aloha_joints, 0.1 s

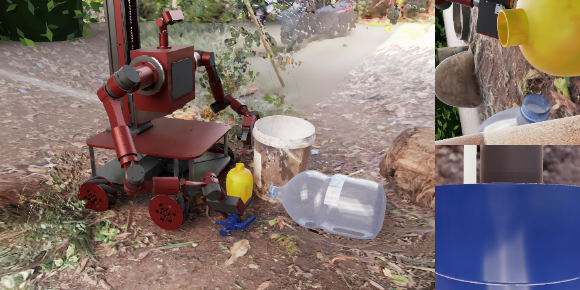R joints 128 -61 -144 -76 66 56 -52, 423 -205 42, 23 49 -84, 97 -21 14, 85. L joints -90 -55 131 -104 82 -42 -5, 354 168 251, 8 -94 -33, -1 33 -94, 83. Camera 898 -1740 977, -32 88 -34, 94 34 0
[-1.565, -0.957, 2.289, -1.810, 1.425, -0.737, -0.087, 0.90, 2.241, -1.057, -2.515, -1.332, 1.159, 0.979, -0.905, 0.92]

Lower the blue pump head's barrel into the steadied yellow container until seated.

[-1.565, -0.957, 2.289, -1.810, 1.425, -0.737, -0.087, 0.89, 2.238, -1.056, -2.513, -1.329, 1.167, 0.974, -0.915, 0.48]
